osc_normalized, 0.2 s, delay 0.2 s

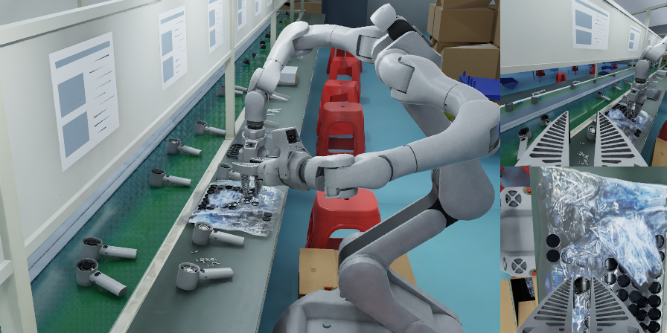R 426 -128 64, 4 0 -100, 100 -2 4, 28. L 368 394 359, 68 -70 -22, -71 -70 0, 46. Camera 157 1777 865, 13 -93 -34, -99 -14 0

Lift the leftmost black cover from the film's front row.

[0.000, 0.000, 0.000, 0.000, 0.000, 0.000, 0.59, 0.000, 0.000, 0.000, 0.000, 0.000, 0.000, 0.24]
